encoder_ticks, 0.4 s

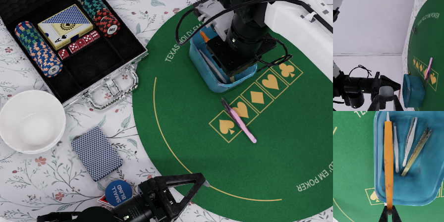R joints 33 131 121 -79 -3 -1, 373 -153 103, -1 4 -100, 55 -83 -4, 5. L joints -78 119 44 75 -18 90, 156 -80 137, 50 -87 0, 0 0 -100, 17. Camera -16 6 879, 36 -5 -93, -1 -100 5
2419,3539,3423,1149,2014,2038,5,1160,3406,2546,2905,1847,3070,17

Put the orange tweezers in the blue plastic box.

2407,3643,3526,1105,2017,2260,1,1160,3406,2546,2905,1847,3070,15
